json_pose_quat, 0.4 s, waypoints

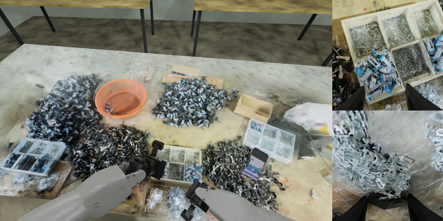R 344 -92 13, 16 -15 -98, 67 75 -1, 50. L 452 92 129, 43 -31 -84, -43 -90 12, 50. Base. Camera 160 61 839, 65 0 -76, 0 -100 0
{"right": {"position": [0.344, -0.092, 0.013], "rotation": [0.101, 0.354, 0.929, -0.044], "gripper": 0.050}, "left": {"position": [0.452, 0.092, 0.129], "rotation": [0.114, 0.940, -0.196, 0.254], "gripper": 0.050}, "base": [0.000, 0.000, 0.000]}

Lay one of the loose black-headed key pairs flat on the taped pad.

{"right": {"position": [0.345, -0.090, 0.037], "rotation": [0.100, 0.356, 0.928, -0.042], "gripper": 0.042}, "left": {"position": [0.452, 0.092, 0.128]}}
